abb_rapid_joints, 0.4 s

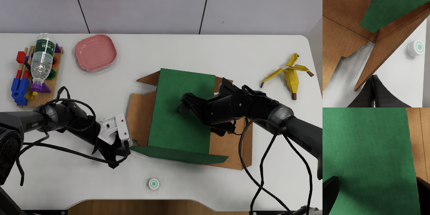R joints 28 92 -49 28 31 31, 283 -99 111, 19 41 -89, -38 -81 -45, 92. L joints -18 107 -41 -56 44 95, 205 95 34, -19 -56 -80, -87 -28 41, 0. Camera -5 2 856, 39 -1 -92, 0 -100 1
T_ROB_R: MoveAbsJ [27.7,92.4,-48.9,27.7,31.3,30.6], vmax, fine, tool0;
T_ROB_R: g_MoveTo 92.3;
T_ROB_L: MoveAbsJ [-17.6,107.4,-40.8,-56.4,43.8,95.3], vmax, fine, tool0;
T_ROB_L: g_MoveTo 0.0;

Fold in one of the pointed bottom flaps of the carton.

T_ROB_R: MoveAbsJ [27.9,94.2,-47.1,26.4,33.1,30.3], vmax, fine, tool0;
T_ROB_R: g_MoveTo 92.1;
T_ROB_L: MoveAbsJ [-18.5,114.2,-53.4,-52.5,51.1,89.7], vmax, fine, tool0;
